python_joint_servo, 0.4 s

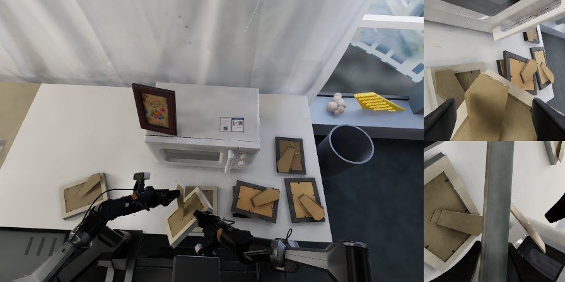R joints 83 66 -33 -46 27 -32, 98 -6 176, 39 59 -70, 31 64 71, 21. L joints -20 49 -23 -56 34 12, 170 107 195, 41 -71 -57, -16 -68 72, 67. Camera 4 -38 992, 43 1 -90, 7 -100 2
right.servo_j([1.448, 1.155, -0.584, -0.811, 0.468, -0.562])
right.gripper.move(0.021)
left.servo_j([-0.351, 0.855, -0.405, -0.971, 0.591, 0.202])
left.gripper.move(0.067)

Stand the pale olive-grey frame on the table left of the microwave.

right.servo_j([1.412, 1.154, -0.600, -0.767, 0.483, -0.479])
right.gripper.move(0.000)
left.servo_j([-0.353, 0.797, -0.622, -0.661, 0.851, -0.762])
left.gripper.move(0.058)
